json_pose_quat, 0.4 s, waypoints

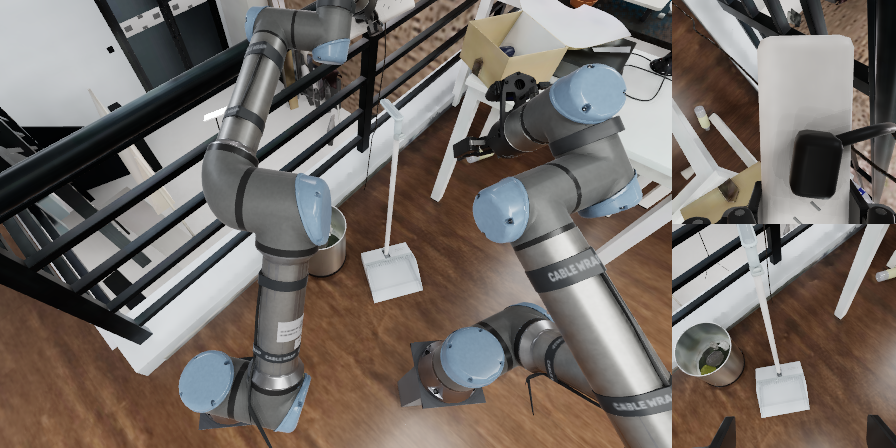R 371 -332 973, 48 3 -87, 2 -100 -2, 87. L 832 -167 1043, 66 -43 -61, 74 25 63, 55. Camera -123 11 1529, 53 -3 -85, -8 -100 -1
{"right": {"position": [0.371, -0.332, 0.973], "rotation": [0.012, -0.968, -0.005, -0.250], "gripper": 0.087}, "left": {"position": [0.832, -0.167, 1.043], "rotation": [0.433, 0.609, 0.661, 0.075], "gripper": 0.055}}

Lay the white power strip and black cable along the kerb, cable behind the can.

{"left": {"position": [0.837, -0.066, 0.934], "rotation": [0.384, 0.598, 0.700, 0.075], "gripper": 0.014}}
